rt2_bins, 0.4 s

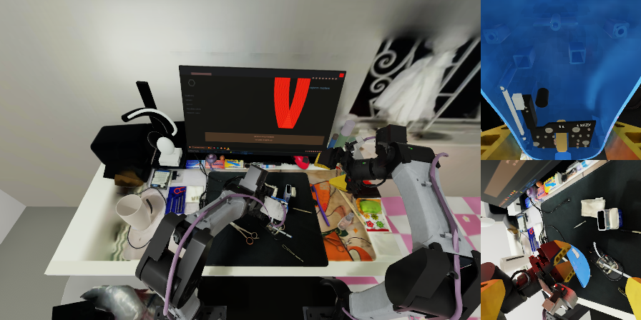R 351 -181 272, 40 63 -67, -17 -66 -73, 90. L 341 -17 104, 36 -47 -81, -77 35 -54, 57. Camera -52 77 812, 64 0 -77, 0 -100 1

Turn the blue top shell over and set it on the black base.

0 131 195 103 188 151 139 15 157 167 153 69 87 132 112
